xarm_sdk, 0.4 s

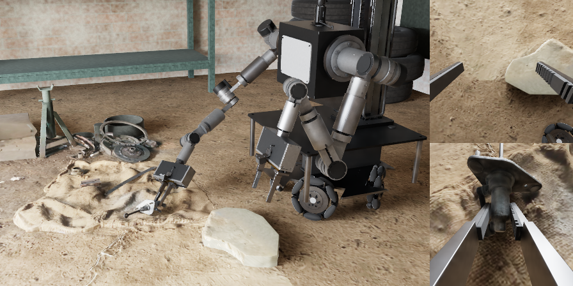R 591 -120 -12, 63 45 -63, 51 -85 -10, 24. L 397 405 243, 32 -1 -95, 0 -100 1, 92. Camera 976 1621 881, -32 -88 -34, -94 34 0
right.set_servo_cartesian([591.1, -120.0, -11.9, -171.4, -50.1, 24.5])
right.set_gripper_position(219)
left.set_servo_cartesian([397.1, 405.3, 243.2, 179.7, -18.7, 0.2])
left.set_gripper_position(850)

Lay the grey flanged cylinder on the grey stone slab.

right.set_servo_cartesian([573.5, -121.8, -13.5, -173.4, -50.1, 33.1])
right.set_gripper_position(4)
left.set_servo_cartesian([397.2, 405.3, 243.4, 179.6, -18.8, 0.2])
